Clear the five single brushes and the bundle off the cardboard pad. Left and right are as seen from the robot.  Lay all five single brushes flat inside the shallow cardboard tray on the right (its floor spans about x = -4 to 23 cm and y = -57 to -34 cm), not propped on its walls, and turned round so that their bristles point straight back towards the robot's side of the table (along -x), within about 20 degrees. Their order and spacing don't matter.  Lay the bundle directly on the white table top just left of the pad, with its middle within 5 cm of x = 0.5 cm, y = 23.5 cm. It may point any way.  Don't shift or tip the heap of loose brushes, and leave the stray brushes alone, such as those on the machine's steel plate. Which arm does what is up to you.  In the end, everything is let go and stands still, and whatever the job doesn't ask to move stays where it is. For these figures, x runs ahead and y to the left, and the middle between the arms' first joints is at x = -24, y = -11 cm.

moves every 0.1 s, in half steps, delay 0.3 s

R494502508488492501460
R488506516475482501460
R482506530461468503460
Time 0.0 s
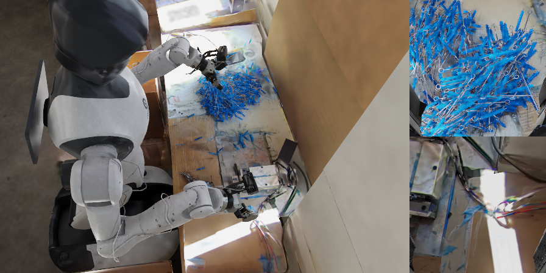C557 R544764353576561522528501404120e426753319 L525756497580559490486501401120e405747479

R477508536453460503460
R475508543447452503460
R472512546443446504460
R471510548443442506473
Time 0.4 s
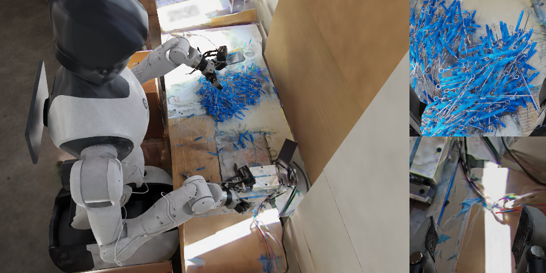C557 R541766357571567521543482411070e430752315 L525756497580559490486501401120e405747479

R470512546445440506486
R470512546450438507500e574472476
R467514545450438508500e586460472
R468512541452436508500
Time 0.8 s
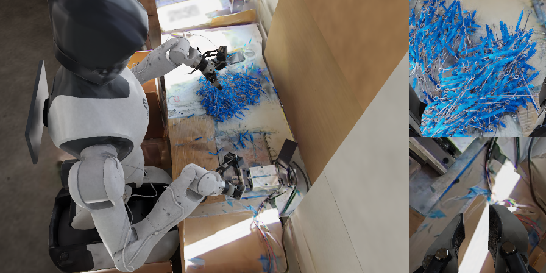C557 R535769366560578518573456447022e442748308 L525756497580559490486501401120e405747479

R469512543454434507500
R472512533456432507500
R470510534459430508500
R465512537463430509500e583428521
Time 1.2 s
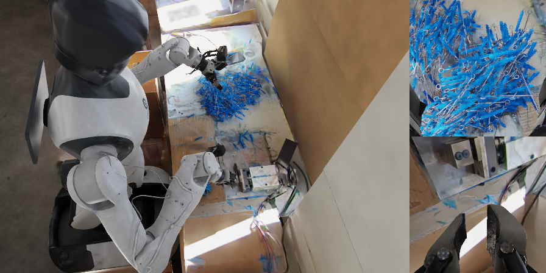C557 R527772377546587515588453501020e460738302 L525756497580559490486501401120e405747479

R466512539465428508500
R461514543470426511500
R455516545473428514500e579406548
R450520544475428516500e604328563
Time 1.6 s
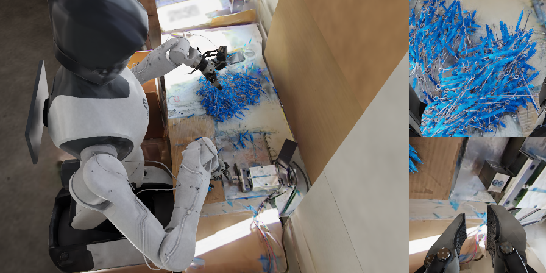C557 R519776384533594510576467556020e480721302 L525756497580559490486501401120e405747479

R462514532474424510500
R468516526476422509500
R464518527480420510500e533354624
R464530525483426511500e513412609
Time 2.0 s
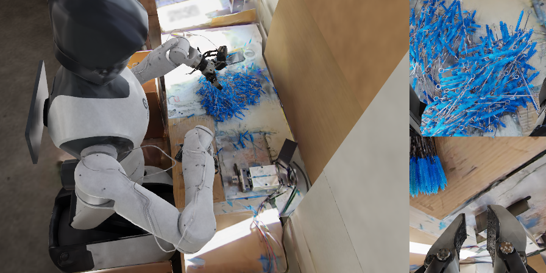C557 R506780395516598508539486591020e494702313 L525756497580559490486501401120e405747479

R461540524485430513500e505450603
R474552516490452509500
R490556507495474504500
R496546501497492503500
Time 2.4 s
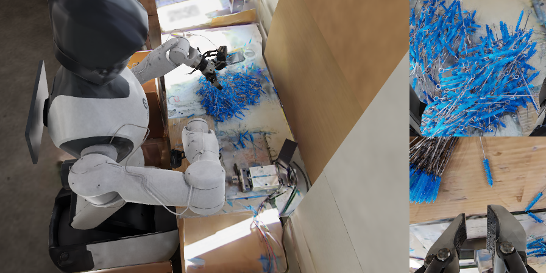C557 R498785402504600503490497599020e501680332 L525756497580559490486501401120e405747479

R496532499e495490541
R498516501e495480533
R505504496
R504500499
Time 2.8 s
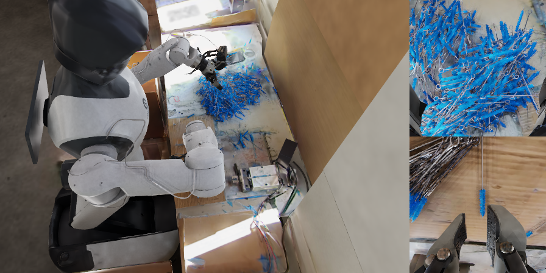C557 R495794404500600501474499597020e501679343 L525756497580559490486501401120e405747479

hold
hold
R501504504499498498500
R504508507499496498500
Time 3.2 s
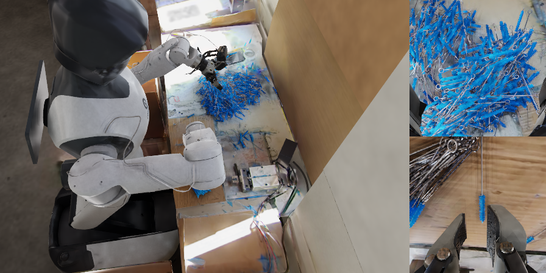C557 R495796404500600500474500597020e501677347 L525756497580559490486501401120e405747479

R503510510e493484533
R503512510500496500500e491480540
R506506505
R504508501
R500510500
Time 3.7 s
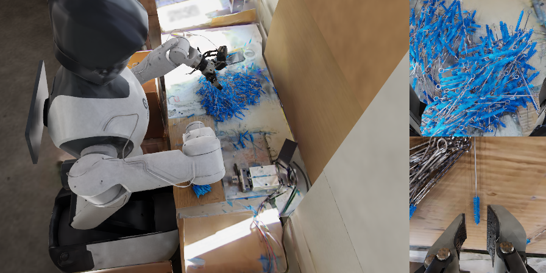C557 R495797405500600500472500596020e500677350 L525756497580559490486501401120e405747479

R500514500e494494523
R500512500e493490525
R504508499
R502506499
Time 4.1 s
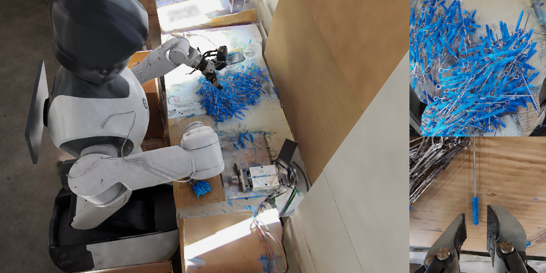C557 R495799406501600500471500596020e500676353 L525756497580559490486501401120e405747479

R500506500
R498506499
R500500500
hold
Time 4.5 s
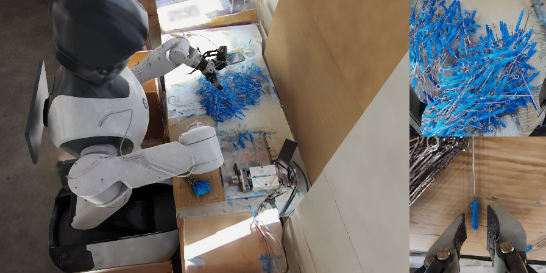C557 R496800406501600500471500596020e499675356 L525756497580559490486501401120e405747479

hold
hold
R500500500500500500486
R500502500500500500486
R500502500500500500493
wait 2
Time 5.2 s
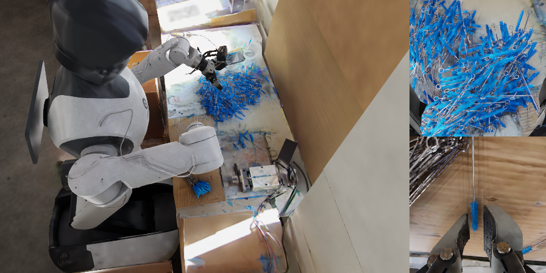C557 R496800406501600500471500596009e499675356 L525756497580559490486501401120e405747479

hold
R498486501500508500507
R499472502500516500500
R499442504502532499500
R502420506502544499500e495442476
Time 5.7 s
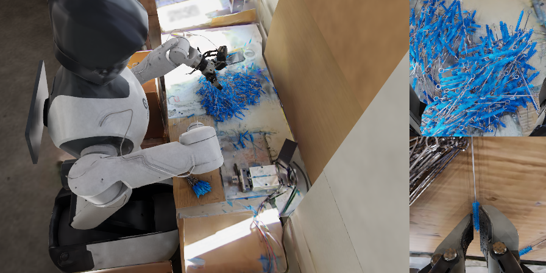C557 R496800406501600500472501596005e499674356 L525756497580559490486501401120e405747479

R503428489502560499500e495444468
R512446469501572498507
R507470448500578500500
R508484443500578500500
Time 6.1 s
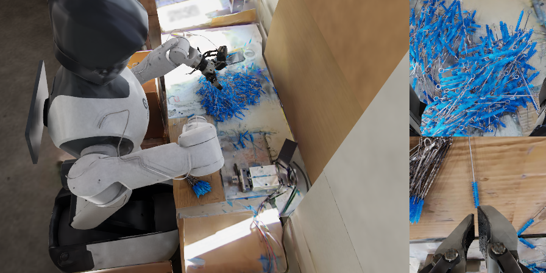C557 R495789406501600500499500600003e499669351 L525756497580559490486501401120e405747479

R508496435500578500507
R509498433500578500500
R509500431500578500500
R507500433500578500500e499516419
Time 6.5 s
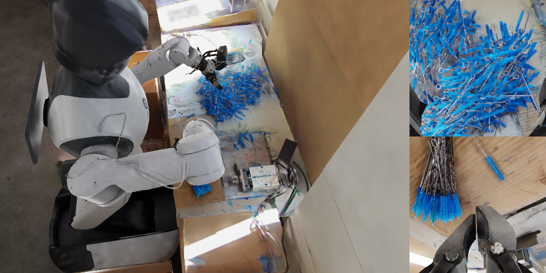C557 R497784397501600500553500585000e499663342 L525756497580559490486501401120e405747479

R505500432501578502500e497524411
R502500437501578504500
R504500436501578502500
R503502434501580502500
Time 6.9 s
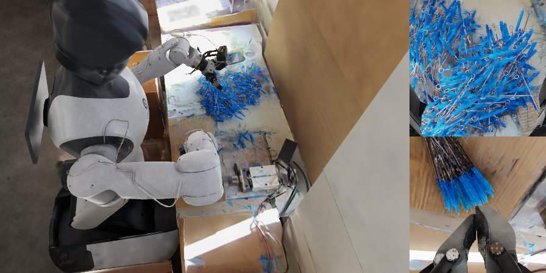C557 R500784383502600499590499543000e498664329 L525756497580559490486501401120e405747479

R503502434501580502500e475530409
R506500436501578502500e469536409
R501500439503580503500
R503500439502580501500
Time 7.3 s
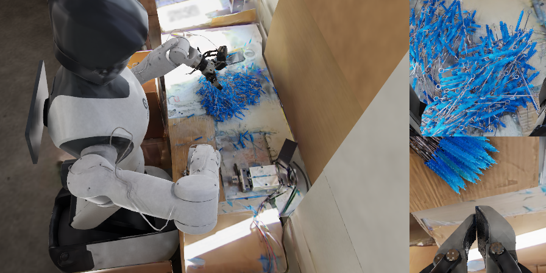C557 R502784370501600499599499486000e495668313 L525756497580559490486501401120e405747479

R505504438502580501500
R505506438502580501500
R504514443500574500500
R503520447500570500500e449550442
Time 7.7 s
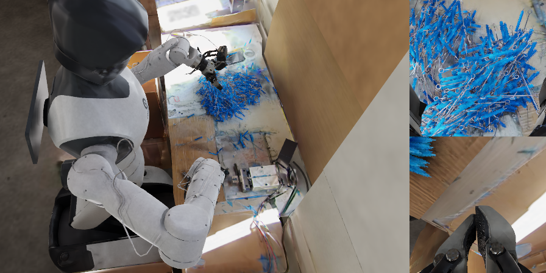C557 R503785356500600499575499434000e488674297 L525756497580559490486501401120e405747479

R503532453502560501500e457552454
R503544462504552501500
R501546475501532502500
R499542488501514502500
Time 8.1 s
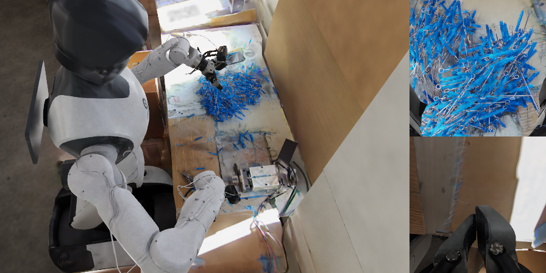C557 R504788345500600499533499406000e480681286 L525756497580559490486501401120e405747479

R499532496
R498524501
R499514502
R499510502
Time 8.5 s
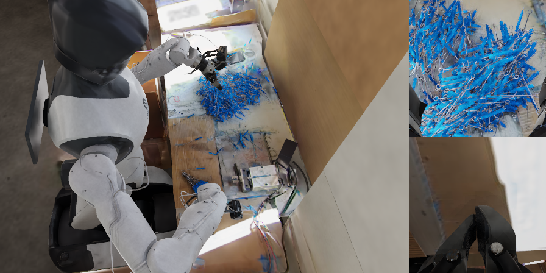C557 R505796340500600500514500401000e477687283 L525756497580559490486501401120e405747479

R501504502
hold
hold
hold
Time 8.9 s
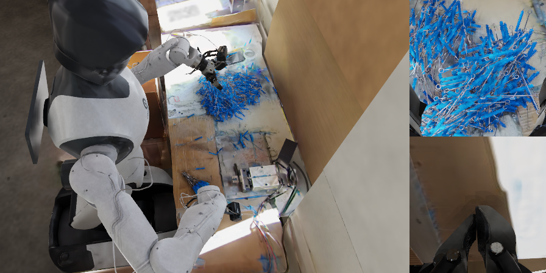C557 R504799340499600500514500401000e478688284 L525756497580559490486501401120e405747479

hold
R501486502500500500520
R501472502500500500520
R500446515500484500513
R499430523499466498500
R499440544501440498500
R496460556501424498500
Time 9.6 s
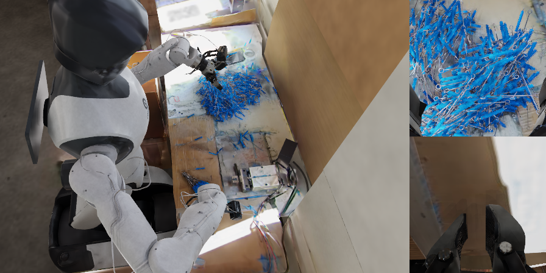C557 R504796341499600500516500401018e478686284 L525756497580559490486501401120e405747479

R492478559499418498500
R490488559498418499500
R490496559498418501500e541492555
R490500559498418501500e536500552
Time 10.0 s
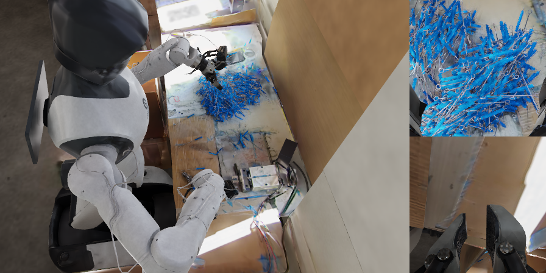C557 R503786350500600501556501417019e482679288 L525756497580559490486501401120e405747479

R493502561500420500500
R491500561499418498500
R493500561499418498500
R493500561500418500500e525502557
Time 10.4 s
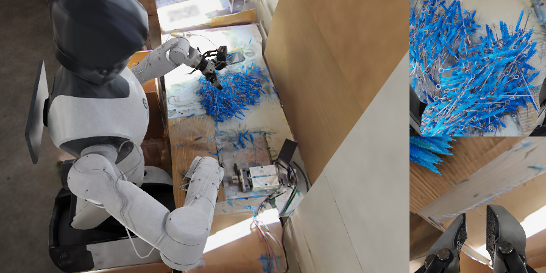C557 R502785362499600500593501463019e490676299 L525756497580559490486501401120e405747479

R497498559499418498500e522508552
R493500562499420498500
R492500565500420500500
R492500563500418500500
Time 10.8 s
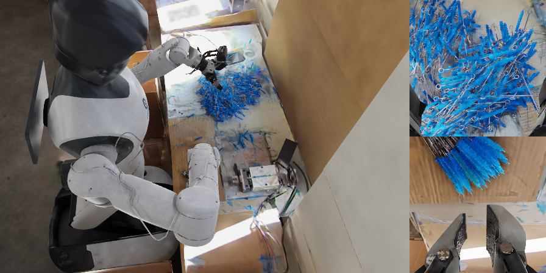C557 R500785375500600499597501523019e496675312 L525756497580559490486501401120e405747479

R493500562502420499500e512514549
R491502561502420499500e510518547
R490504564500420500500
R489504562500420500500
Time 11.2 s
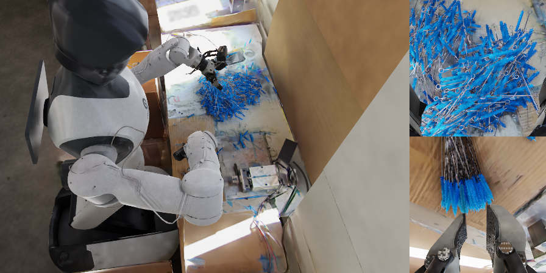C557 R498785387500600499568501574019e500675324 L525756497580559490486501401120e405747479

R492512559500430500500
R492520550500438500500e501504560
R492538536501456502500e500494563
R499550517498470499500
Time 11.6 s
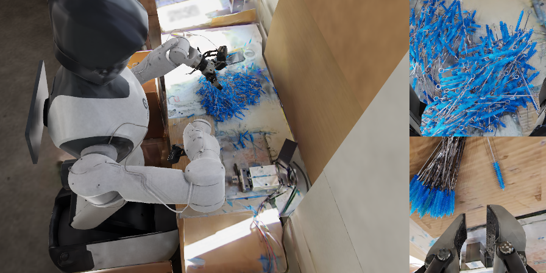C557 R497785399501600499516500599019e501679333 L525756497580559490486501401120e405747479

R504544505498486499500
R498532501
R501516498e497484524
R499506498e496478520
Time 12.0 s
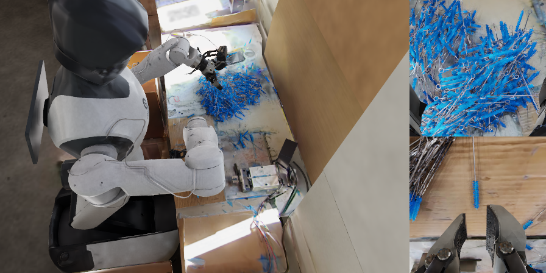C557 R495793406501600500487500599019e501680344 L525756497580559490486501401120e405747479

R505498496
hold
hold
hold
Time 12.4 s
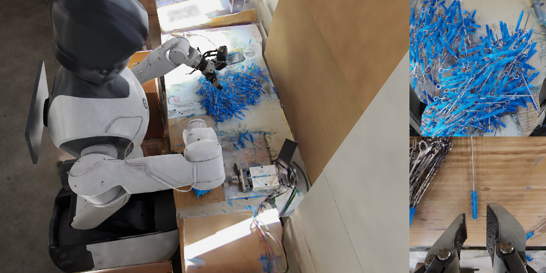C557 R495796406500600500486500599019e501679347 L525756497580559490486501401120e405747479

R499506498
R496512499
R494514500500498500500e495484526
R496510499e491472534
R505506494
R505510496
R500512500
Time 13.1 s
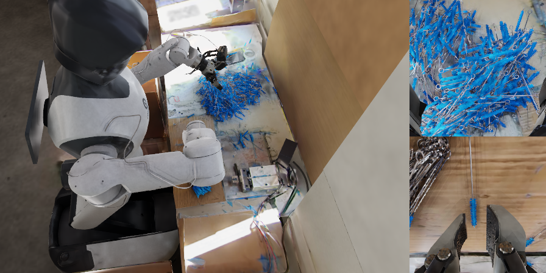C557 R494798406500600500486500599019e501679350 L525756497580559490486501401120e405747479

R498512501e493488525
R500510500e491484528
R505506496
R504506499
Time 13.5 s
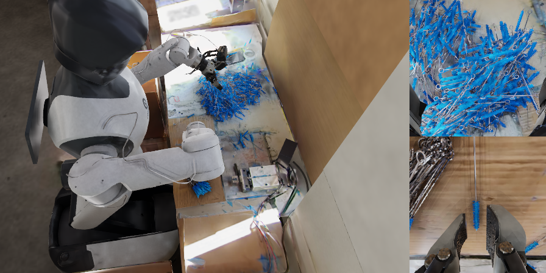C557 R494799406500600500486500599019e500677353 L525756497580559490486501401120e405747479

R500500500
hold
hold
hold
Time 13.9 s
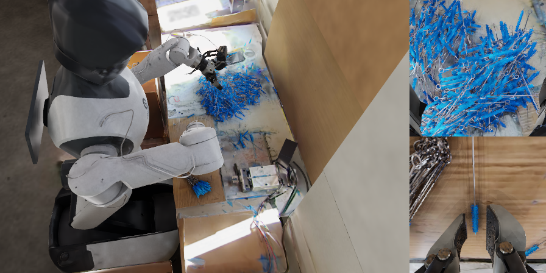C557 R494800406500600500485501599019e499676356 L525756497580559490486501401120e405747479

R500500500500500500495
R500502500500500500495
R500502500500500500494
R500500500500500500494
R500500500500500500495
R500500500500500500495
R500500500500500500495
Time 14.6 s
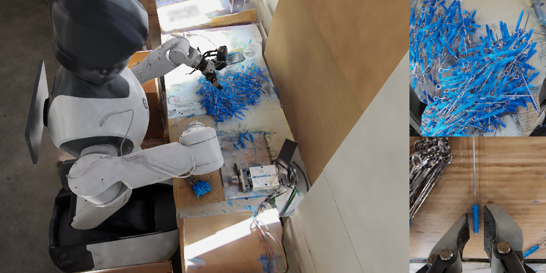C557 R494800406500600499485501599012e499676356 L525756497580559490486501401120e405747479

R500500500500500500495
R500500500500500500495
R500500500500500500495
R500494500500500500495
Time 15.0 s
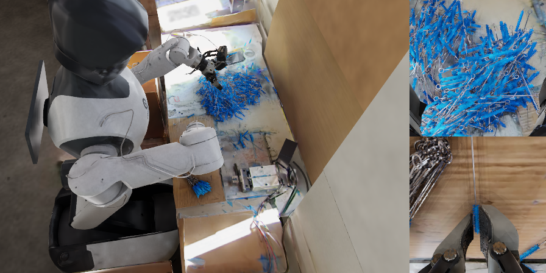C557 R494800406500600499485501599005e499675356 L525756497580559490486501401120e405747479

R500486500500500500507
R501474502
R501464502
R501462502e491458505
R501462502e488456508
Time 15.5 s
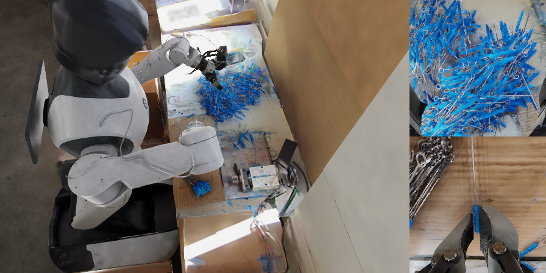C557 R494799406500600499485501599005e499674356 L525756497580559490486501401120e405747479

R504478499
R502492499
hold
hold
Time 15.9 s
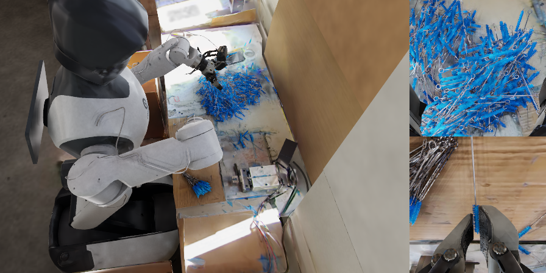C557 R495792406500600499485501599005e497667356 L525756497580559490486501401120e405747479

R499486498501504502500
R501474496500508500500
R504468480500530500500
R507468467502550499500
R510478451500566500500e500474452
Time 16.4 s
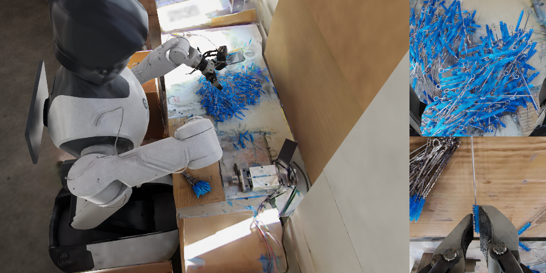C557 R494790405500600499487501599005e497666354 L525756497580559490486501401120e405747479

R511486445500576500500e500480450
R514494435499580498500
R512498434499582498500
R510500435498582501500
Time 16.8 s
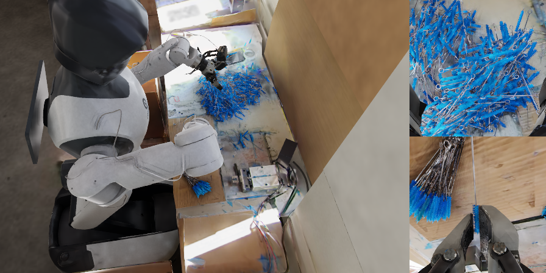C557 R495785398499600500526500597005e497661347 L525756497580559490486501401120e405747479

R510500435498582501500e503512424
R512500436500582500500e500520416
R505502438501582502500
R507502438501582502500
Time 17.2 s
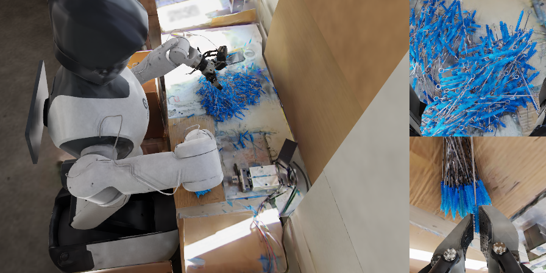C557 R498784386500600499576500565005e498660336 L525756497580559490486501401120e405747479

R506502436500582500500
R508500435500582500500e480528410
R506500436501582502500e475534407
R505502440501584502500
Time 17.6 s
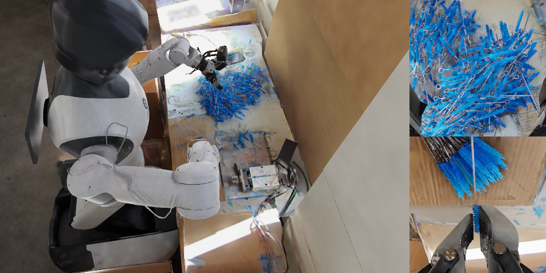C557 R500785373500600500599500511005e496663320 L525756497580559490486501401120e405747479

R505502440501582502500
R505504440501582502500
R507506439502584501500e452544416
R506512442502580499500e450552423
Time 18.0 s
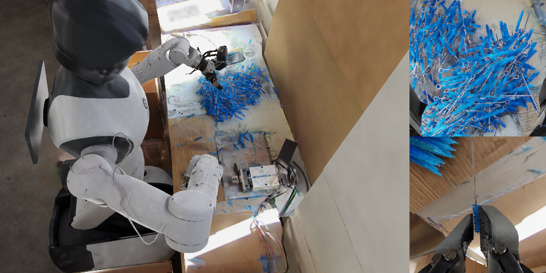C557 R502785360500600499588499453005e491669304 L525756497580559490486501401120e405747479

R504518444502578501500
R503532453502566501500
R506542457500558500500
R500548473501536502500
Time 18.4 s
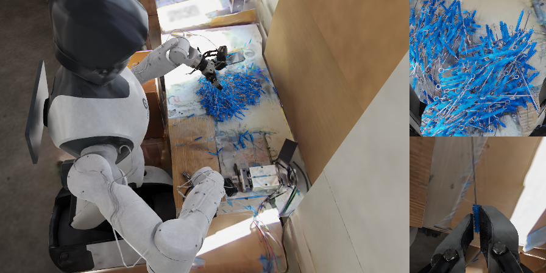C557 R504786348500600499547499412005e483676289 L525756497580559490486501401120e405747479

R500548485501518502500
R500536492501508502500
R499528496
R500518500
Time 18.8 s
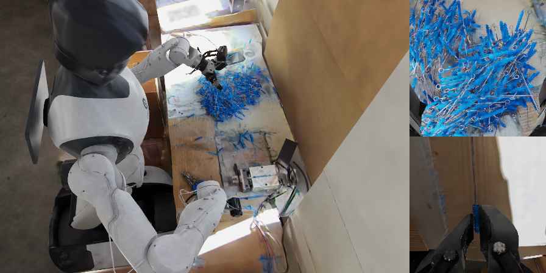C557 R505794341500600500516500401005e478683284 L525756497580559490486501401120e405747479

R500514500
R500506500
hold
hold
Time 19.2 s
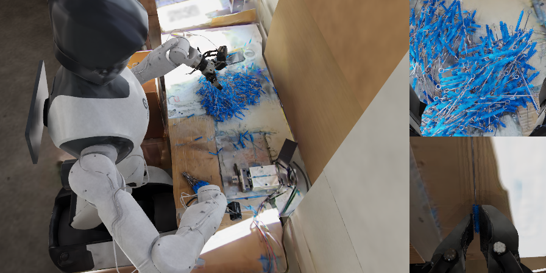C557 R504799340499600500513500401005e479686285 L525756497580559490486501401120e405747479

hold
R500500500500500500515
R500500500500500500515
R500486500500500500510
R500474500
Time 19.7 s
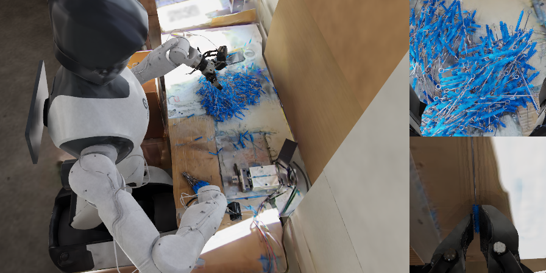C557 R504799340499600500513500401007e479686285 L525756497580559490486501401120e405747479

R504446513499486498500
R504428528499472498500
R507438560501446498500
R507458579499426498500
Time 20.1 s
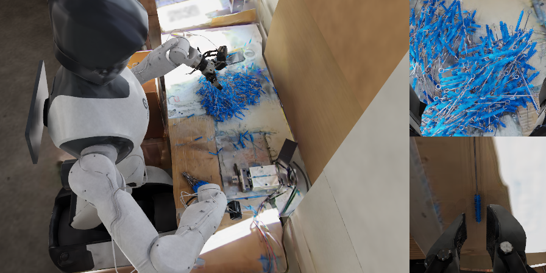C557 R504796341499600500515500401019e479684285 L525756497580559490486501401120e405747479

R505480586498418499500
R505494588499418498500
R507500586499418498500
R507500586498420499500
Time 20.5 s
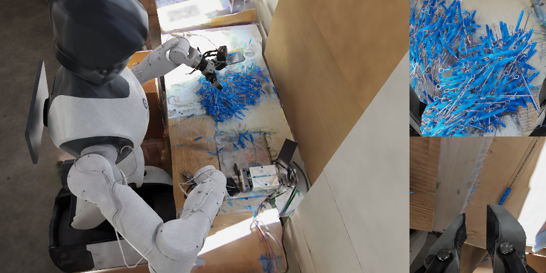C557 R505785354499600501553501415019e486676293 L525756497580559490486501401120e405747479

R505500588498420499500e537506583
R506500590500418500500e530514579
R504502591500420500500
R506500590499420498500
